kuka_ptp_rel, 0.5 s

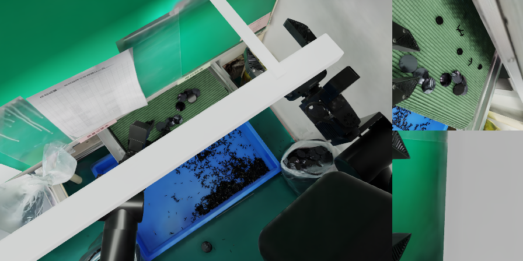R joints 24 -6 -3 -161 -5 32 0, 438 -223 609, 99 6 14, 5 -100 5, 103. L joints -23 31 -40 -93 22 33 -20, 513 31 204, 47 -63 -62, -80 -60 0, 40. Camera 172 120 1214, 25 -17 -95, -56 -83 0

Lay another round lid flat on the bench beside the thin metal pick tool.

L: PTP_REL {A1 -0.71, A2 -1.52, A3 -0.82, A4 3.06, A5 -0.85, A6 -1.60, A7 -0.18}
L: GRIP(25.6)
